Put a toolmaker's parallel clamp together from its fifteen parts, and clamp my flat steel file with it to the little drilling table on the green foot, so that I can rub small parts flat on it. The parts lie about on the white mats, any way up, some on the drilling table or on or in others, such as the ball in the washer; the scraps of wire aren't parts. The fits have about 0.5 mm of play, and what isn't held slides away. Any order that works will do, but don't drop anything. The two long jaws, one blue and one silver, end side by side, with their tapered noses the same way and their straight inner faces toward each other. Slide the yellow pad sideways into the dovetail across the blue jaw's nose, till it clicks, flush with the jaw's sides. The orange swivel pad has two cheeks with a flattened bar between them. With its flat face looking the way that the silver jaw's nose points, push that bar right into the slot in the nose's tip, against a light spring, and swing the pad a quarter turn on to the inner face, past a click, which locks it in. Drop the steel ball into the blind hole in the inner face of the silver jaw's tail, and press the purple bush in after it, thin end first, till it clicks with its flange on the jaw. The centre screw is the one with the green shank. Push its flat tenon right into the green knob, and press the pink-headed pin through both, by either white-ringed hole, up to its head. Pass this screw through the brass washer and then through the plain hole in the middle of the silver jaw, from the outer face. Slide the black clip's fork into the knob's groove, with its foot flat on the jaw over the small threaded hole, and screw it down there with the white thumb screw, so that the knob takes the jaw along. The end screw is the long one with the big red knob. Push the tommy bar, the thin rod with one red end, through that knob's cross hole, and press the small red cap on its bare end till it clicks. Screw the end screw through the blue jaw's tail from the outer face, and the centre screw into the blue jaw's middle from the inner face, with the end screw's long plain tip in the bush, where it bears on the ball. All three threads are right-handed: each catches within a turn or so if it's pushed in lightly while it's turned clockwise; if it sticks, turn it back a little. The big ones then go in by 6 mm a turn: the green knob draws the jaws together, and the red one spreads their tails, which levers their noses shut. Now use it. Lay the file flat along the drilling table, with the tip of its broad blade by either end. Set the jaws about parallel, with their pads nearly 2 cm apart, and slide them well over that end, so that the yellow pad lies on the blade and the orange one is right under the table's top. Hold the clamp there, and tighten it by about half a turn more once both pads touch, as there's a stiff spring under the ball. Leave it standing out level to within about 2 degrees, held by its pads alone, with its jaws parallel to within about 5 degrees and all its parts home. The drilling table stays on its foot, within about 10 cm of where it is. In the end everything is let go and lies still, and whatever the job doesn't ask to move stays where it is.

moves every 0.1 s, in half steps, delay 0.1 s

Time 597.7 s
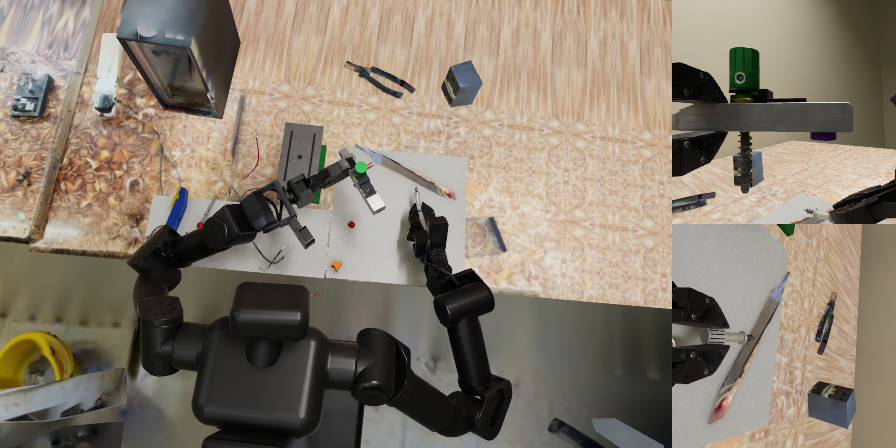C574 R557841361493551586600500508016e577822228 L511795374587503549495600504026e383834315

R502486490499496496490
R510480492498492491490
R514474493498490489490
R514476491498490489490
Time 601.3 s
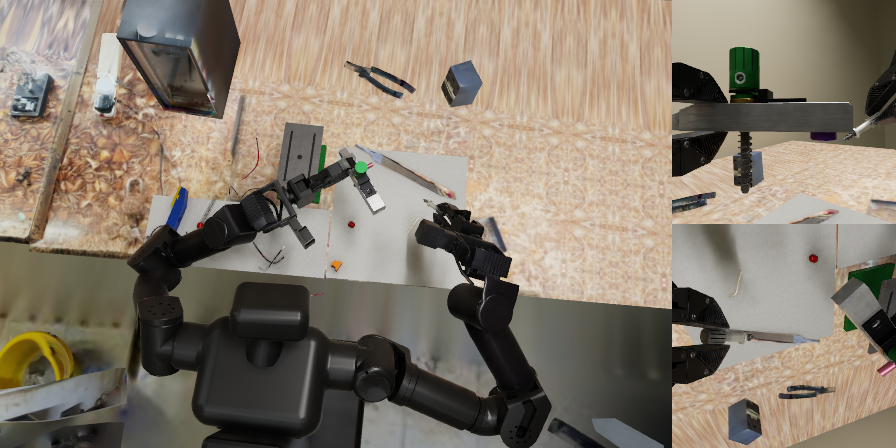C574 R562799344485575564535443575016e591787231 L511795374587503549495600504026e383834315

R488482491498484483490
R486482491496482483490
R487482493496484483490
R485482494496484483490
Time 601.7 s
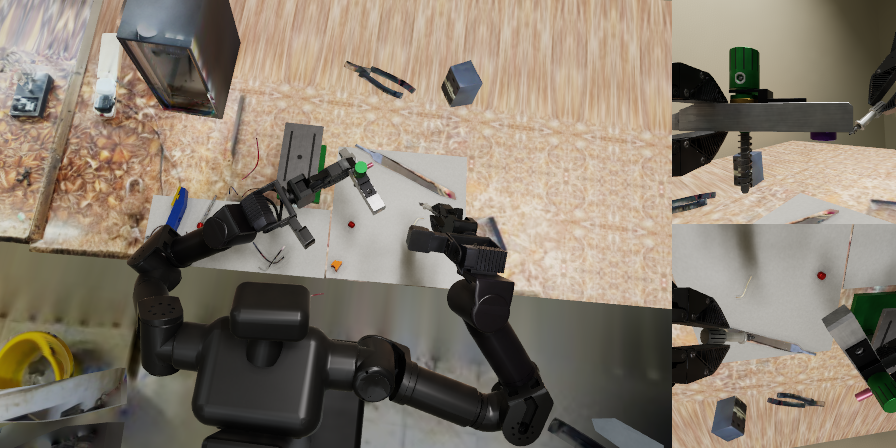C574 R559795342487579560518442579016e592785233 L511795374587503549495600504026e383834315

R481484494496482483490
R481484494496482481490
R481484494496484481490
R479484493496484483490
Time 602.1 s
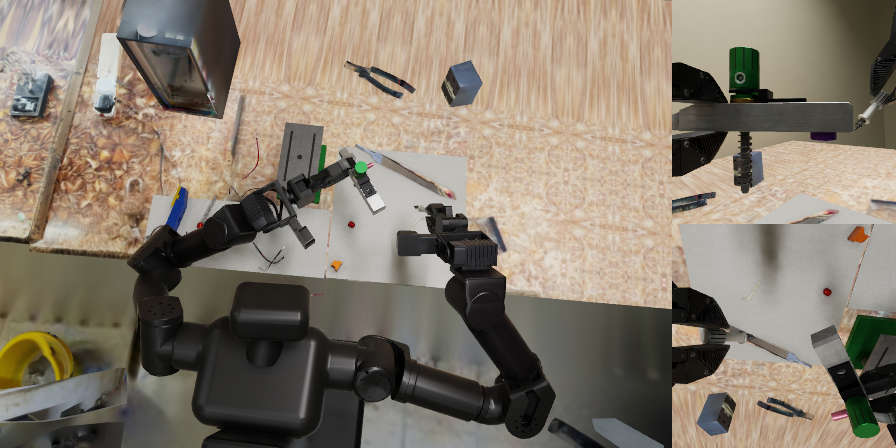C574 R555792341490582557500443582016e593782237 L511795374587503549495600504026e383834315

R477484493498482483490
R486490497498490489490
R486490497498490489490
R481490496497486485490
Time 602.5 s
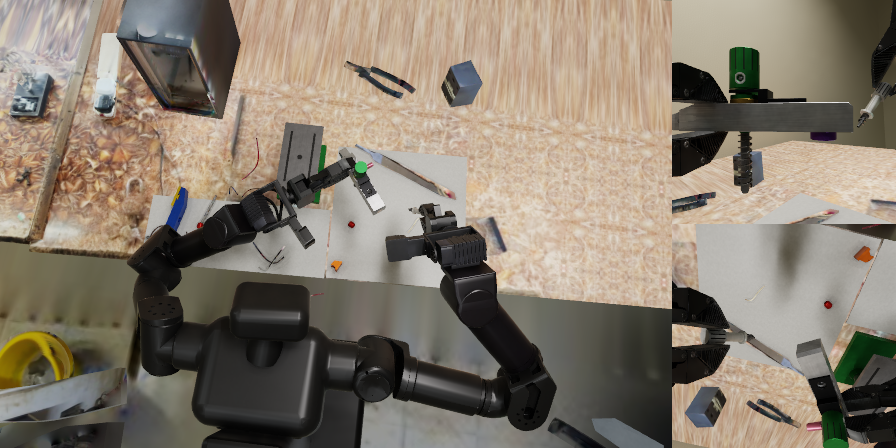C574 R551789340493584554486446583016e593779242 L511795374587503549495600504026e383834315

R476486497498484483490
R484490496498490489490
R484490496498490489490
R479490495497488485490
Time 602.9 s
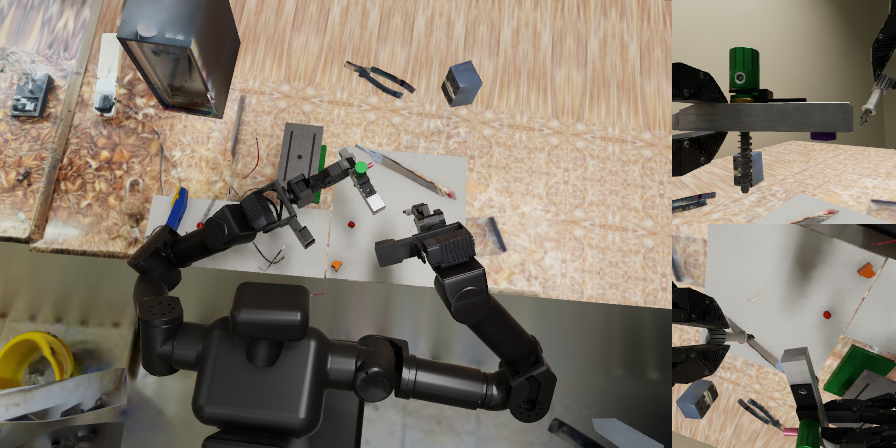C574 R546787339496585552473449582016e593775246 L511795374587503549495600504026e383834315

R474490496498486483490
R478492497497486487490
R478494497496488489490 L498508491500506500490
R478492497499490487490 L495518485500510502490
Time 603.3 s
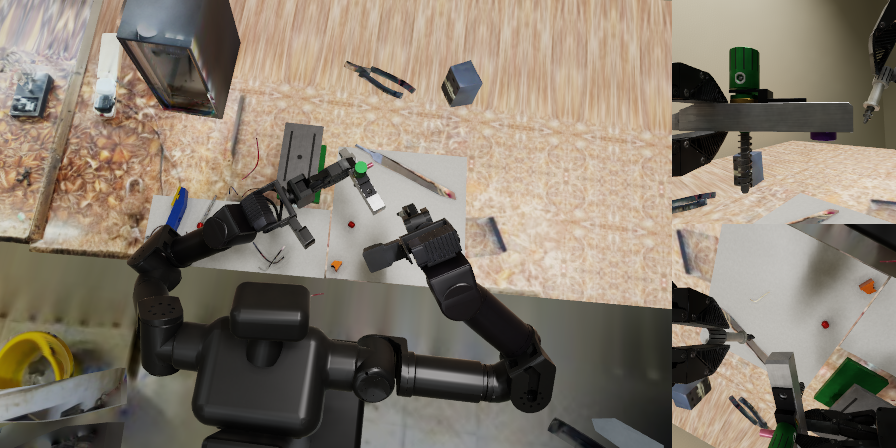C574 R542786338500587550460454580016e593772251 L511795373588502548495600504026e383834315

R476492497499488487490 L489526485501510504490
R476494497497488487490 L489526487501510504490
R482496496498490489490 L492520490499508504490
R482494498498490489490 L492520490499508504490
